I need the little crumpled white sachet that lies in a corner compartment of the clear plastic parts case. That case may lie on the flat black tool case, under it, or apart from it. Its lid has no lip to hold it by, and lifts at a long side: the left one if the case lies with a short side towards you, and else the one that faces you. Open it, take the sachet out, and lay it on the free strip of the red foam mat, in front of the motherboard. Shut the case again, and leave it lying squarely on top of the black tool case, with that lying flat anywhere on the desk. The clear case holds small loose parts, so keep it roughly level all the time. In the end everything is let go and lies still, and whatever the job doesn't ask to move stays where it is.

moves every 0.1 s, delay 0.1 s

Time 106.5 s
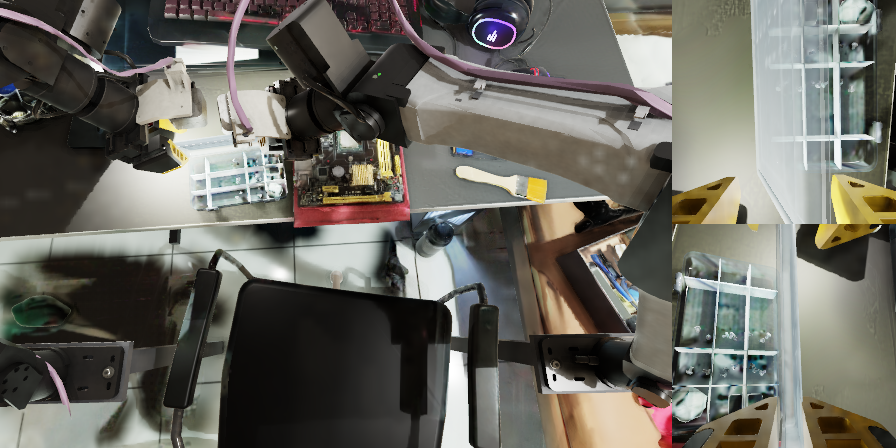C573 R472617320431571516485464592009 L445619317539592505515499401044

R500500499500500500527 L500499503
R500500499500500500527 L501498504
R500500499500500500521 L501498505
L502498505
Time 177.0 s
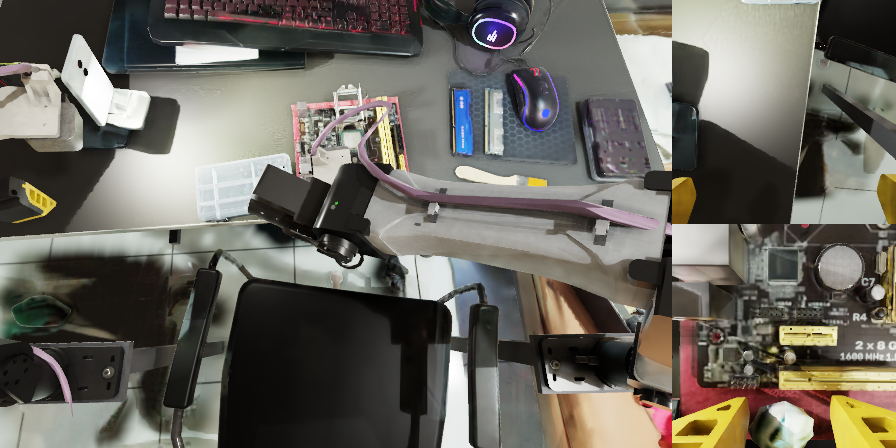C573 R500638297497592539599498513041 L414597299516599501519498402094

L492487491501503497500
L494489491501503497500
L495489492501503498500
L495489492501502498500
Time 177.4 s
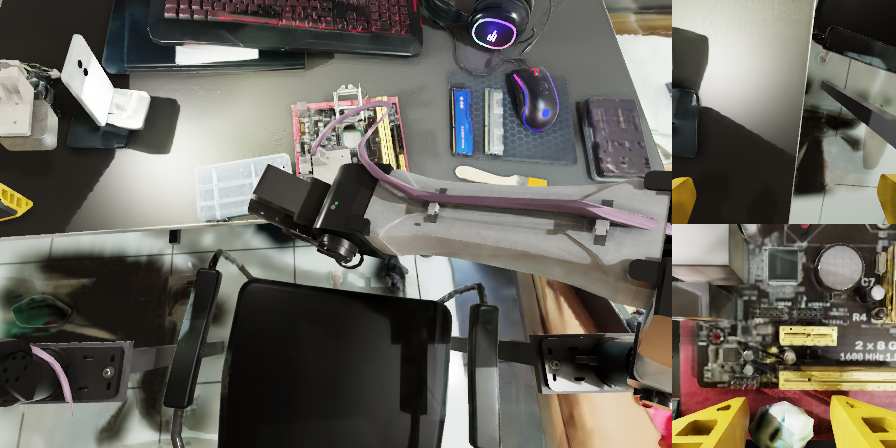C573 R500638297497592539599498513041 L411595298516599501518498402094

L495489493502502498500
L495491493502502498500
L498492493502502498500
L501493494501502497500
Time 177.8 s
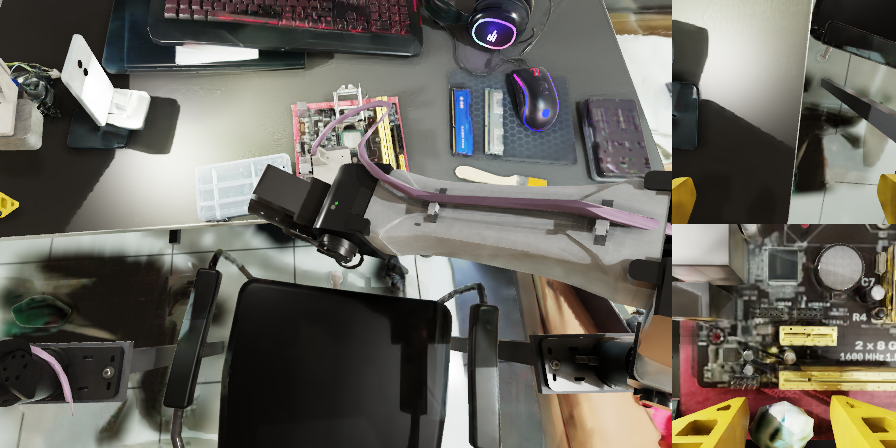C573 R500638297497592539599498513041 L409594297516599501517498401094

L502494495501501497500
L502494495501501497500
L503495496
L503495496
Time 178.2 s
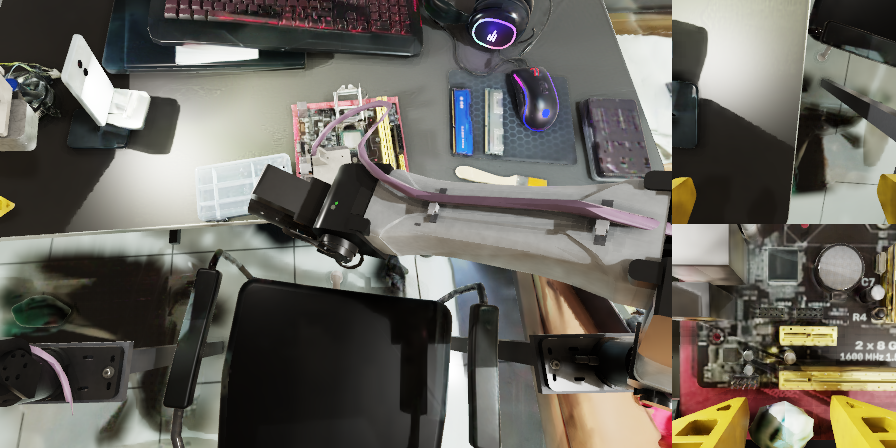C573 R500638297497592539599498513041 L409593296517599501516498401094

L502496497
L501498499
hold
hold
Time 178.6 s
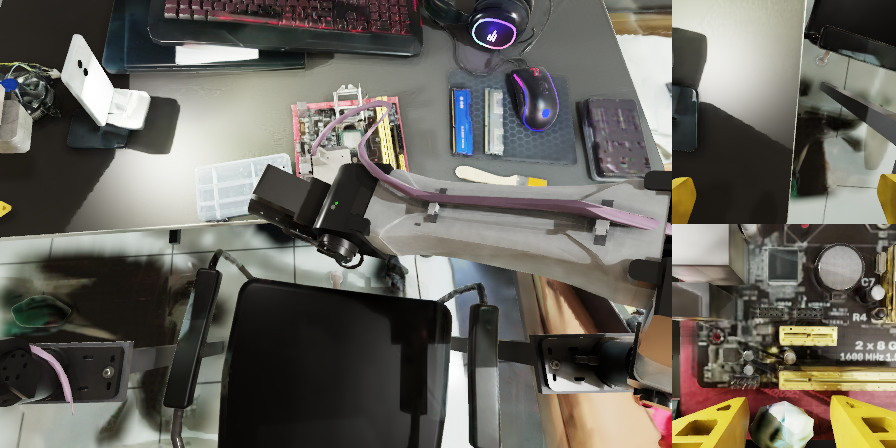C573 R500638297497592539599498513041 L409592296519598502516499401094

hold
R499487500
R498474500
R494469500501495501500
R494469499501491500500
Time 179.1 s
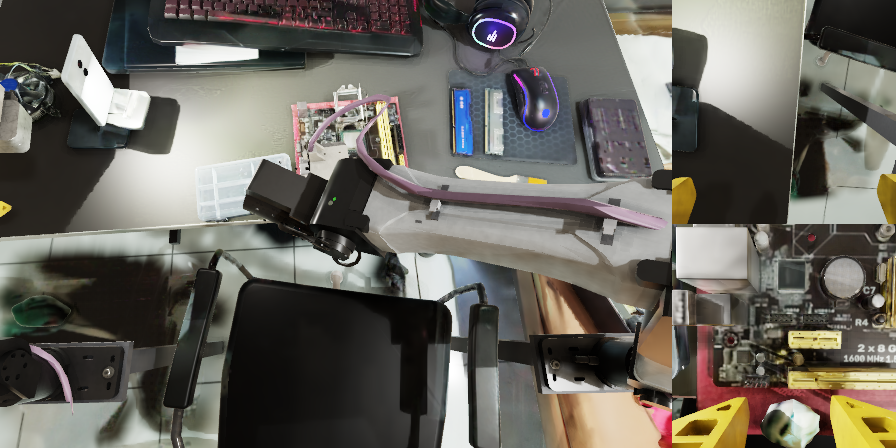C573 R497634298495592540599499513041 L409592296519598502516499401094

R492475498502483500509
R487475498503477501509
R481475498503473503510
R477476497503471504506
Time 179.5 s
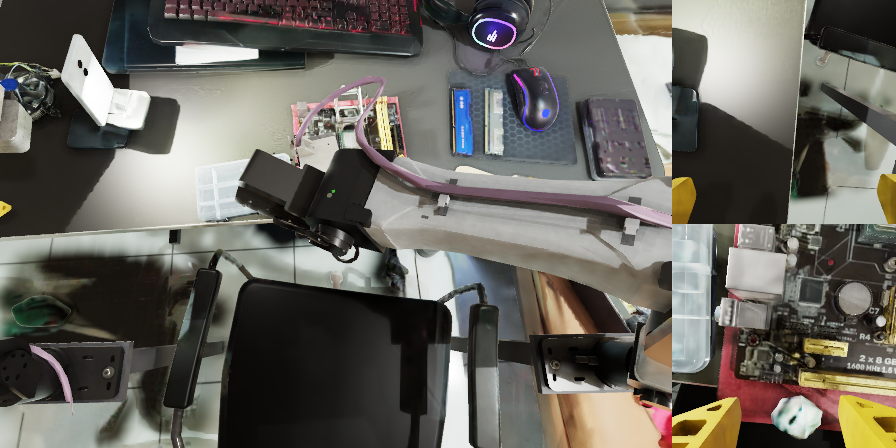C573 R495630299492591540596496529052 L409592296519598502516499401094

R475478497503469504509
R475479497503469504506
R474479498503468505508
R473478498504468506506
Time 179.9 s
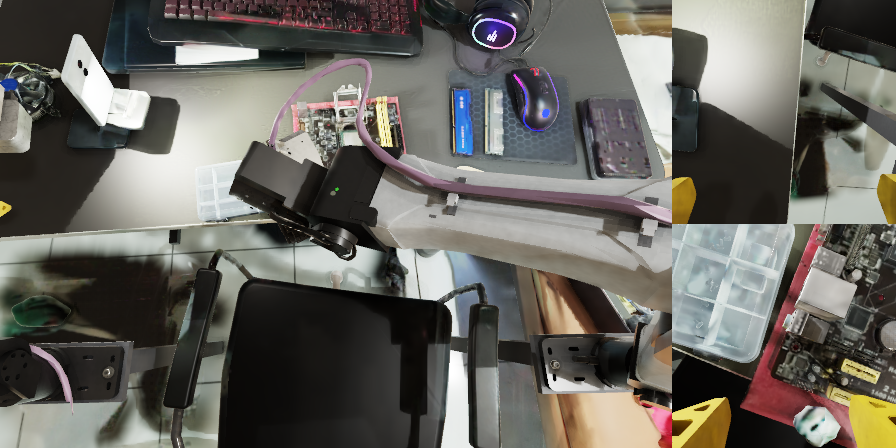C573 R490629298481591538584495554062 L409592296519598502516499401094

R471477499504468507508
R472478501504468507505
R472479504504468507507
R471481505504468508505
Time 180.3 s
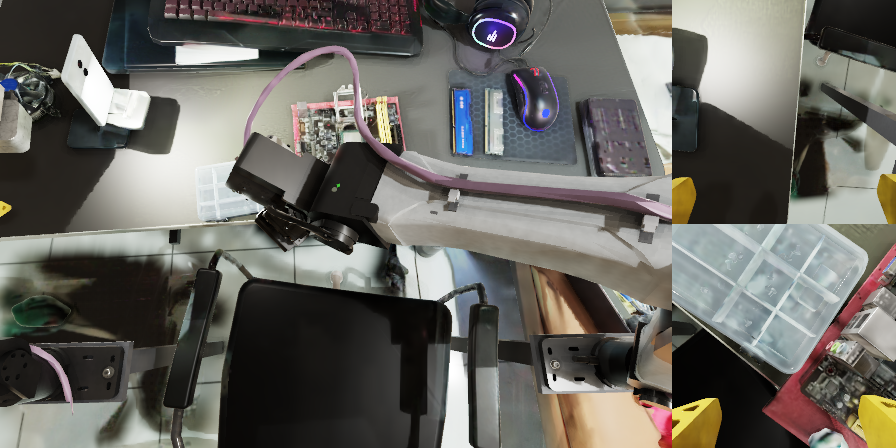C573 R484627298470590533566494575072 L409592296519598502516499401094

R470486505504468507507
R471493504503468506500
R471499504503467505506
R473505503502467504500
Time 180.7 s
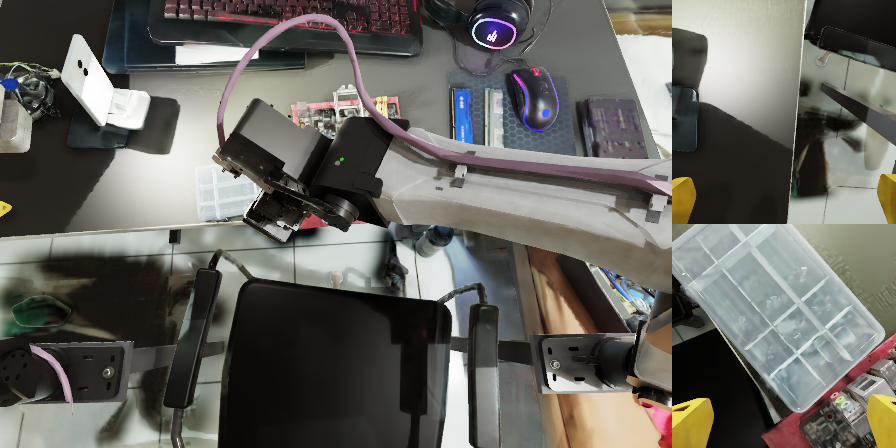C573 R477624301458587527543493590080 L409592296519598502516499401094

R475507502502467504506
R475505501502467504505
R476503500502468505507
R479502499502471504500
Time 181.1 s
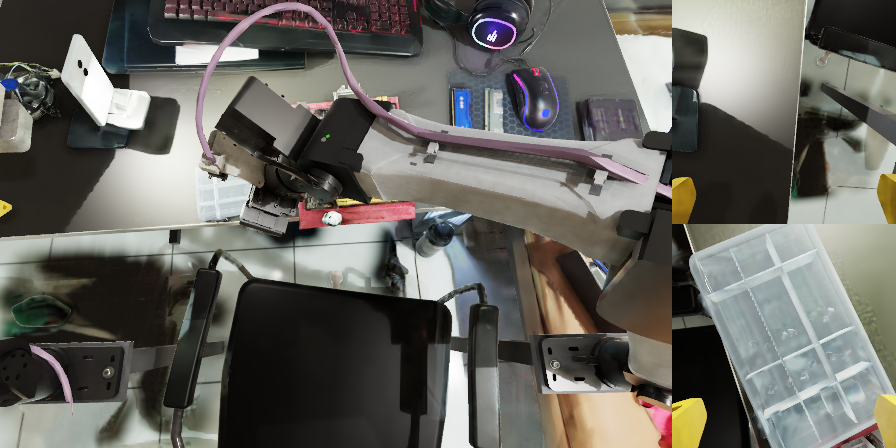C573 R471626304451586517517491598088 L409592296519598502516499401094

R484503496501475503500
R489503494499481502500
R491504494498484502500
R492504495498484502500
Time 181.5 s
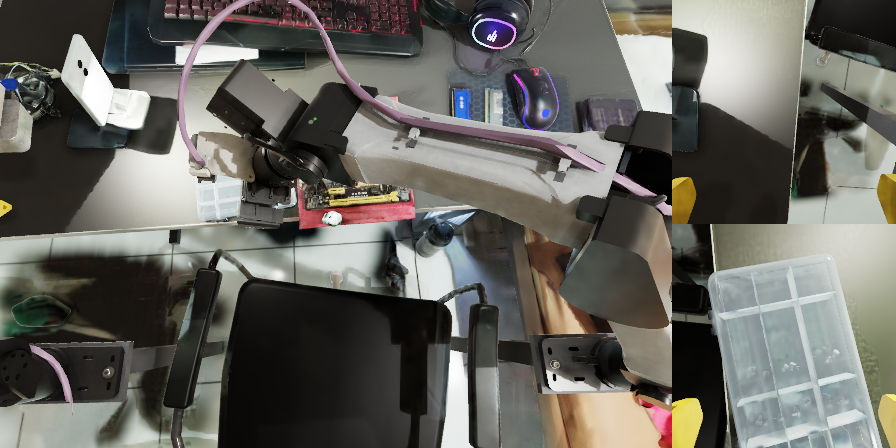C573 R467626305447585510499488599090 L409592296519598502516499401094

R491504496498484502500
R491505497499483502500
R493505496498486502500
R496504494497489501500
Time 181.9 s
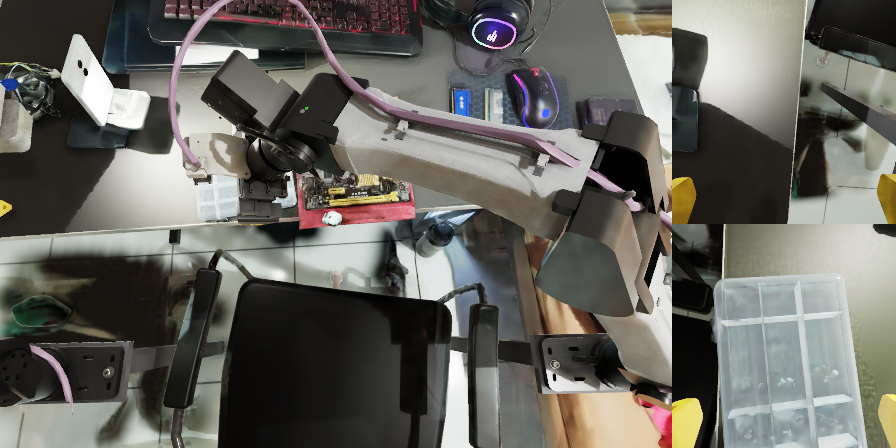C573 R464627306446584505488486598090 L409592296519598502516499401094

R498503493496492501500
R498502493496494501500
R499502494496496502500
R499503494496496502500
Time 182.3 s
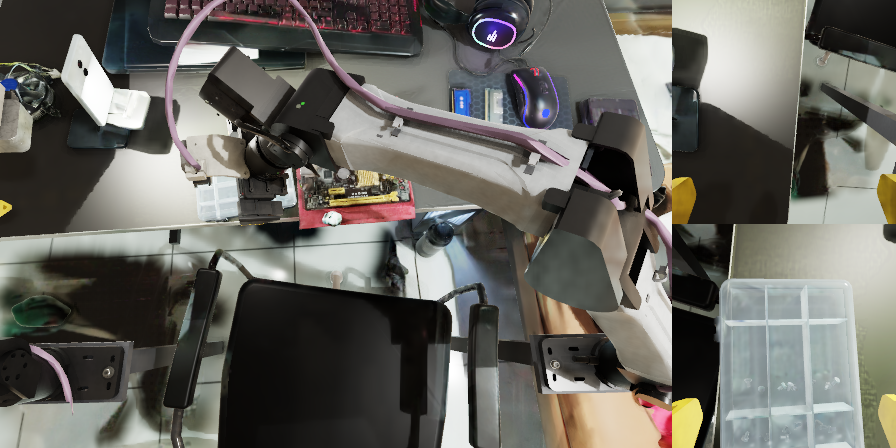C573 R464627306446584502484487598090 L409592296519598502516499401094

R499503495497497501500
R499504497
R500504498
R500502499
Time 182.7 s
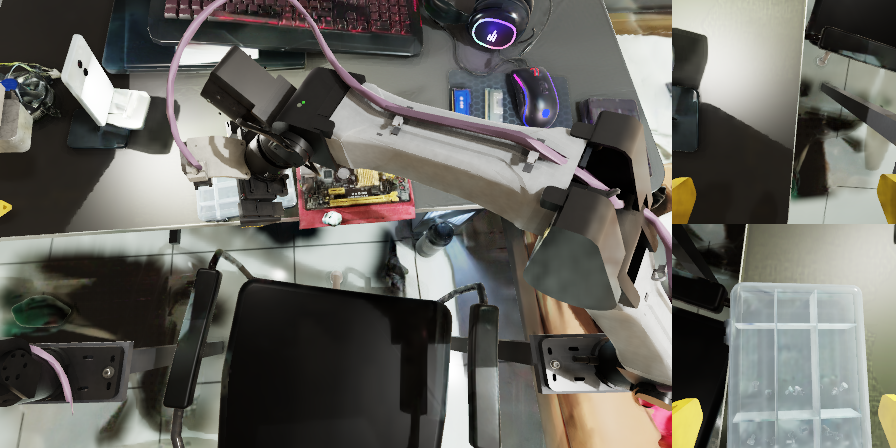C573 R463628305445584498481489598090 L409592296519598502516499401094

hold
hold
hold
R501502503500501500494
R503504506500502500494
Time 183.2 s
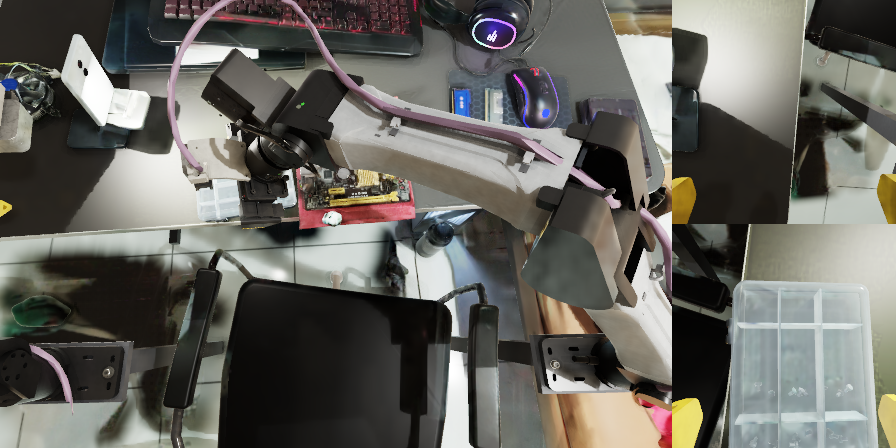C573 R463628305445584498481490598088 L409592296519598502516499401094

R502507506500502500506
R502511505500501500509
R501514503500501500506
R501517501
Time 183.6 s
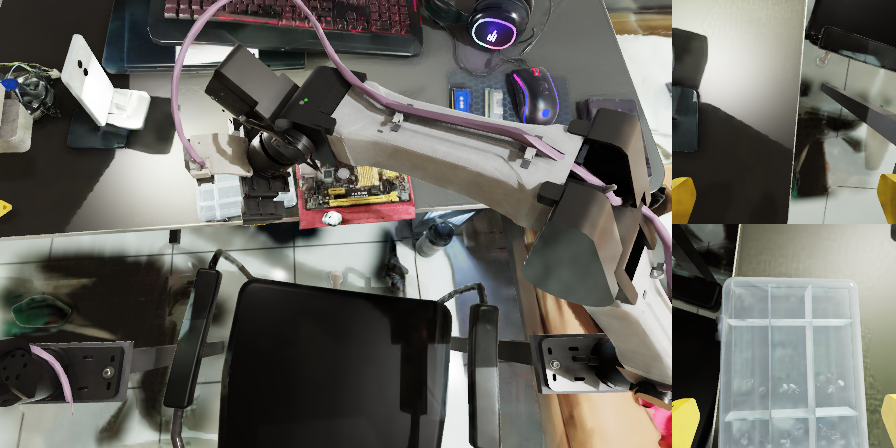C573 R464629306445583499482489598093 L409592296519598502516499401094

R500515500
R499511503
R499507505
R498505507
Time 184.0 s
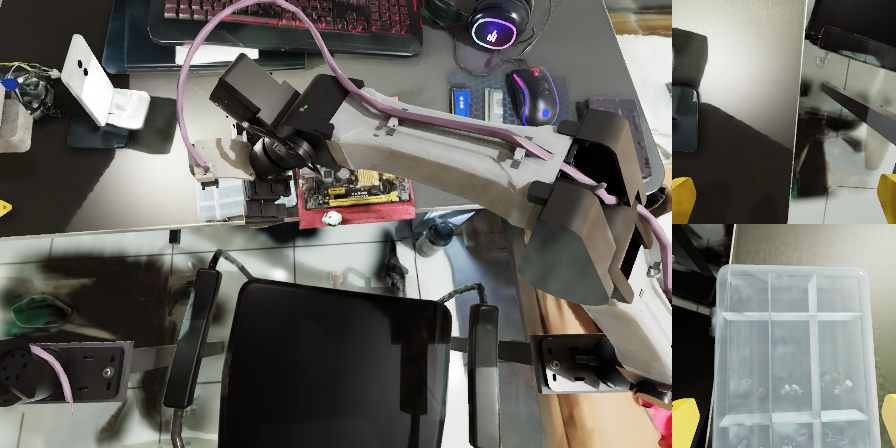C573 R464632306446584499482490598093 L409592296519598502516499401094

R497501509
R497498507
R499499504
R500499502
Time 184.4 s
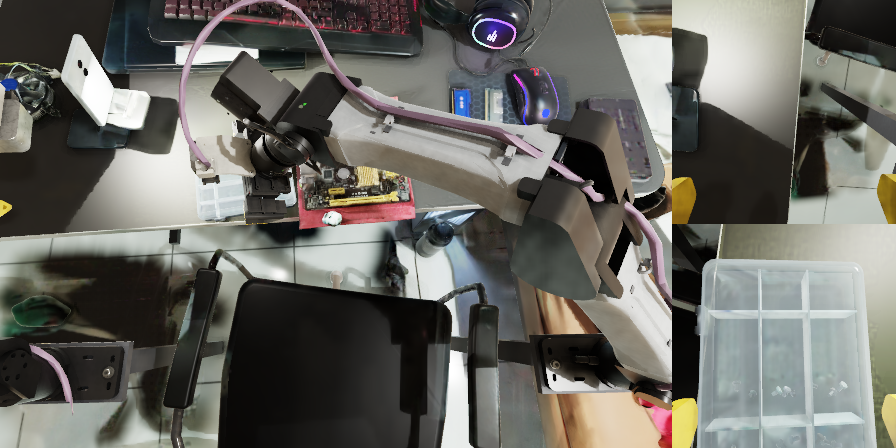C573 R464633308445584499482490598093 L409592296519598502516499401094

R499499502
R499499502
R499499502
R499499502
R499499502
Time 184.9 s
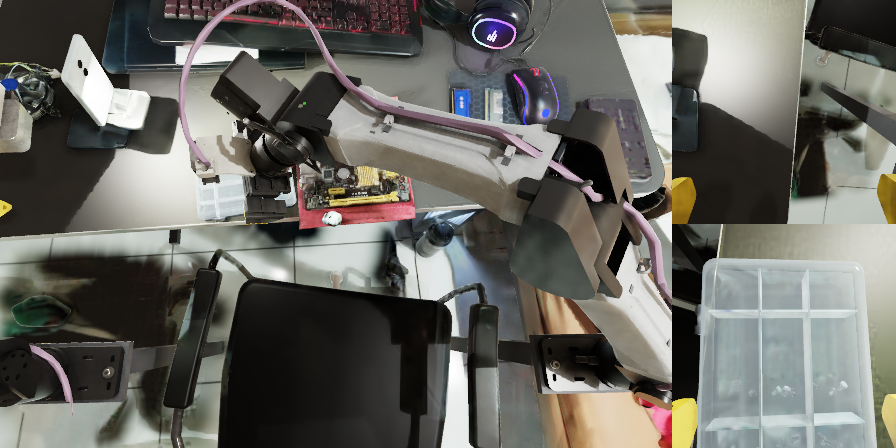C573 R464633308445584498482490598093 L409592296519598502516499401094

R500499502
R500499502
R500500502499500500500
R500502502496500500500
R499503502494500499500
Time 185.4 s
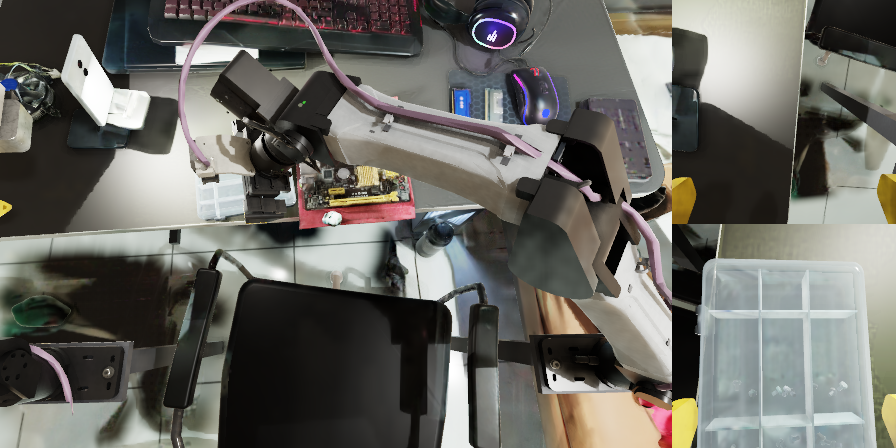C573 R463633309445584498482491598093 L409592296519598502516499401094

R500504501492500499500
R502506499492500498500
R503507496491500497500
R504509495492500497500
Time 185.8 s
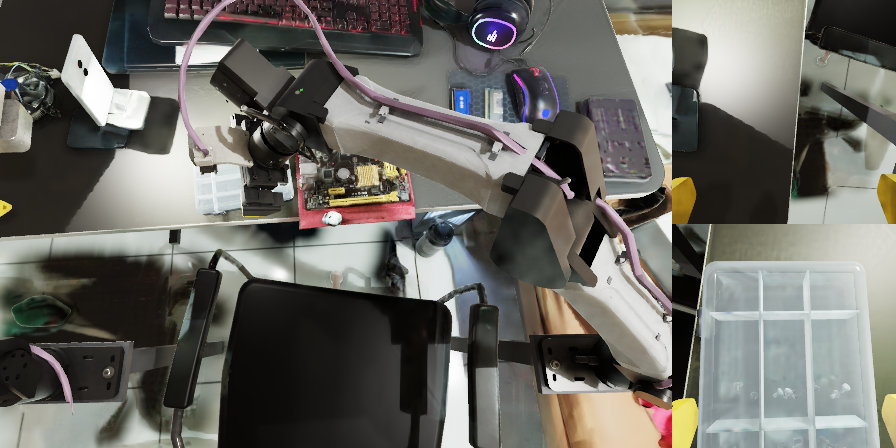C573 R463633311445583493482496598093 L409592296519598502516499401094

R504511495494500497500
R505511494495500497500
R503511494496500498500
R501510493497500499500
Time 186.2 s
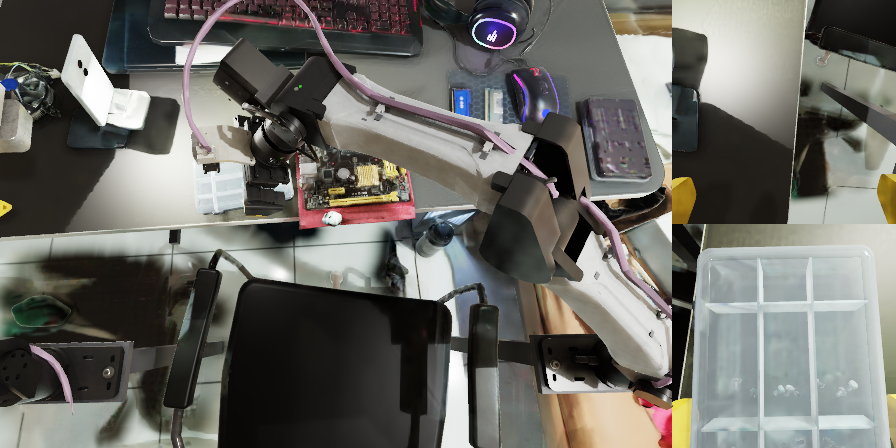C573 R463636311446584491482499598093 L409592296519598502516499401094

R501509494
R501509494
R501508494
R501507493
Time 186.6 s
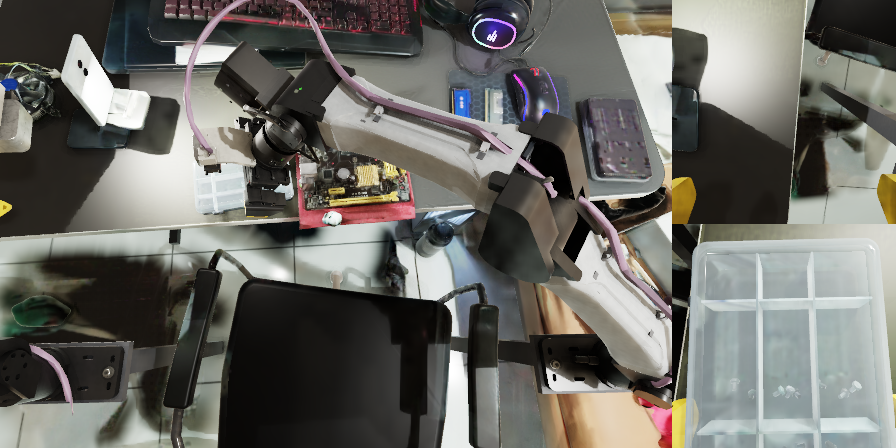C573 R463636311446584491482499598093 L409592296519598502516499401094

R501507493
R502507493
R502507494
R501505494
R500501495
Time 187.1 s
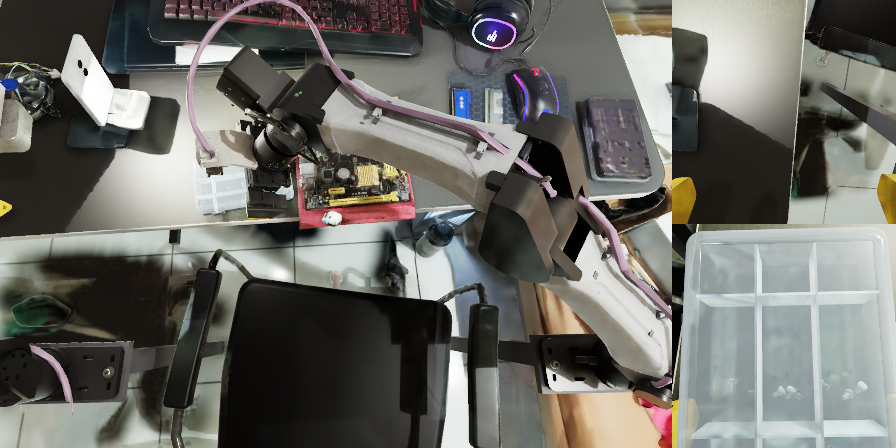C573 R464638311446584490482500598093 L409592296519598502516499401094

R501500496
R501500497
R501500497
R501499498
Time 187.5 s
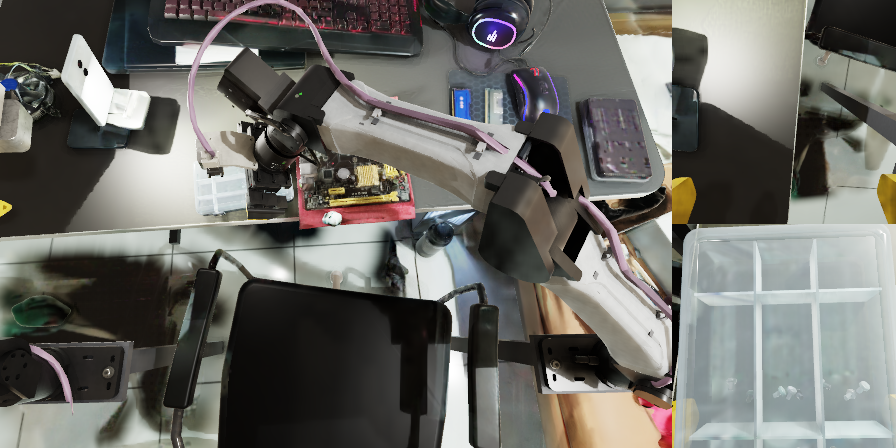C573 R464638310446584490483501598093 L409592296519598502516499401094

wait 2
R500498500
R500498500
R500498500
R500498500
R500498500
R500498500500500500495
R500498500500500500495
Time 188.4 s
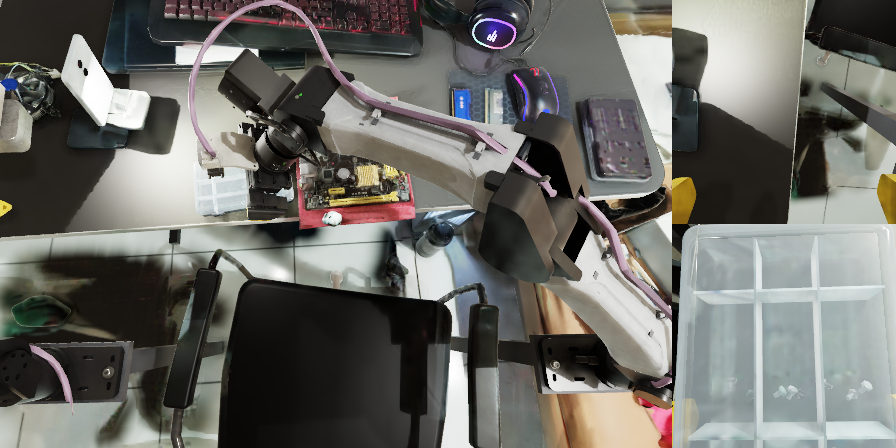C573 R464639310447584489483501598092 L409592296519598502516499401094

R501498500500500500490
R500498500500500500495
R500498500500500500495
R500493500500500500495
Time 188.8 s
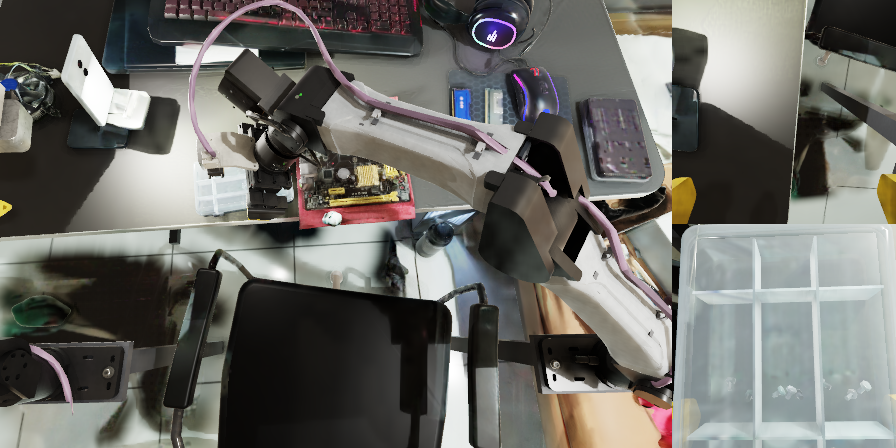C573 R464639310447584489483501598092 L409592296519598502516499401094

R500488501500500500505
R499483500
R498479500
R495472499502500503500
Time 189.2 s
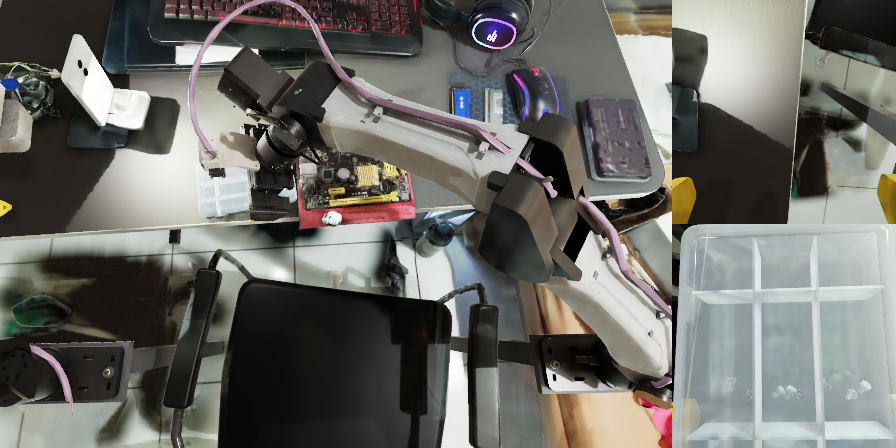C573 R466637309450586487483505598092 L409592296519598502516499401094

R494466498503500504500
R493459496504500505500
R492450494505500506500
R490450496506500507500
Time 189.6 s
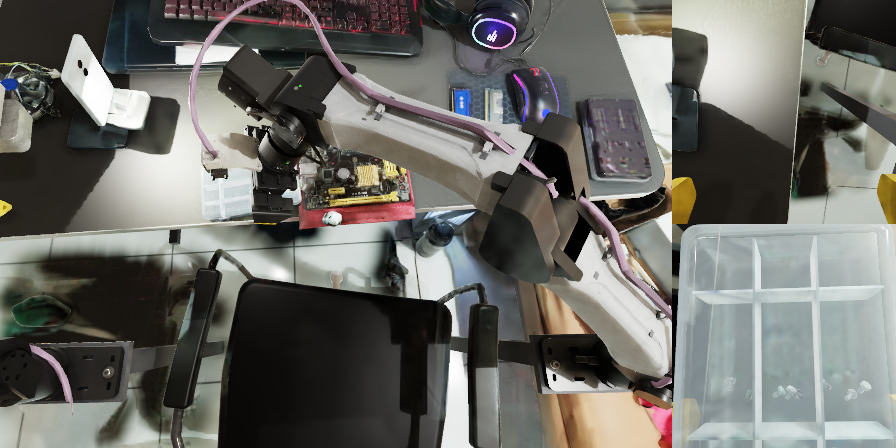C573 R468636306453587485483508598092 L409592296519598502516499401094

R488455499506500508500
R488464504506500508500
R490472506506501507500
R490474506506501507500
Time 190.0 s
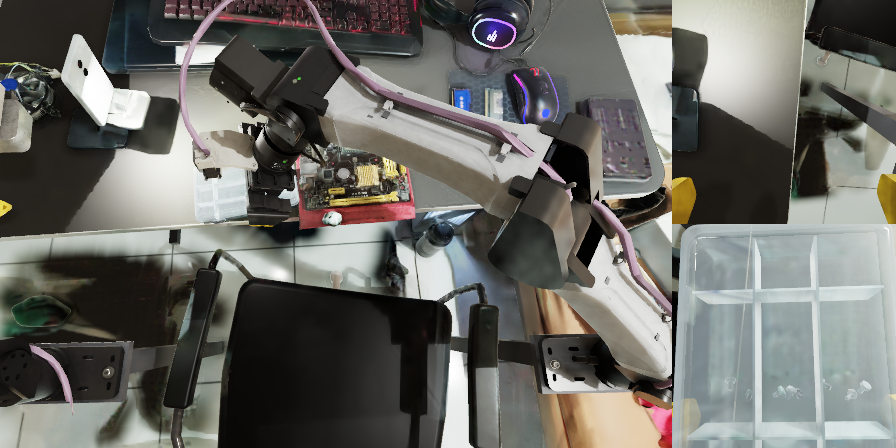C573 R467631305452587485483508598092 L409592296519598502516499401094

R490474507506501507500
R490476506506500507500
R492482505505500506500
R494490503503500504500
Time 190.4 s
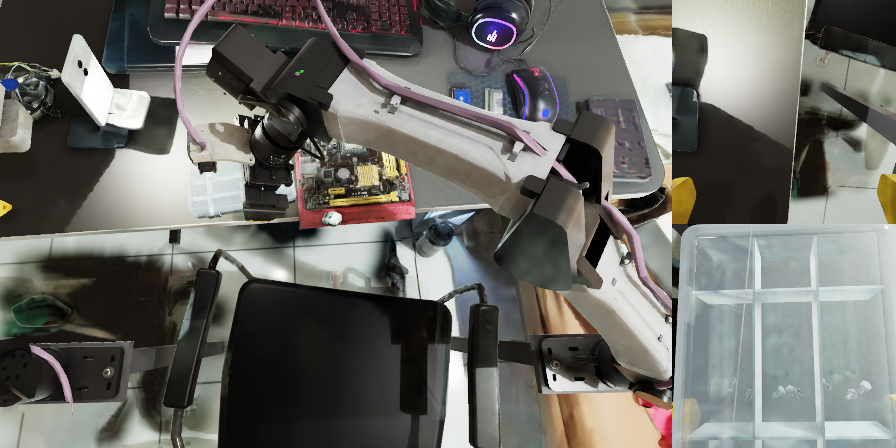C573 R465625306448585489483503599092 L409592296519598502516499401094

R497499501
R500506499
R502508499
R502508499
